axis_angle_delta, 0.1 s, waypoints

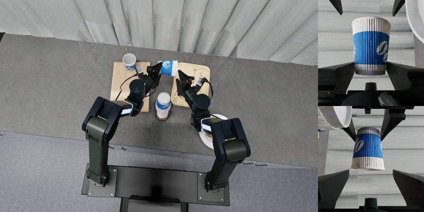R 465 -70 260, 86 51 1, -1 0 100, 83. L 512 16 253, 86 -52 -2, -2 -1 -100, 59. Camera 56 6 1002, 33 1 -94, 6 -100 1

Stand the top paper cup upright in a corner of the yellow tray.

right position: 4.0 3.4 -0.4; rotation: -0.12 0.48 -0.87 1.9; gripper: 8.4
left position: 0.0 -0.2 0.0; rotation: -0.62 -0.53 -0.58 0.7; gripper: 5.8
